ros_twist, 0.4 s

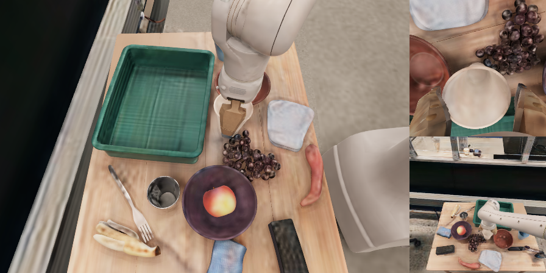R 531 -120 90, 0 0 -100, 33 95 0, 102. Camera 628 215 623, -4 -46 -89, -100 9 0

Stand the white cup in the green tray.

twist: {linear: {x: 0.001, y: 0.002, z: 0.001}, angular: {x: 0.00, y: 0.00, z: 0.00}}
gripper: {position: 0.094}
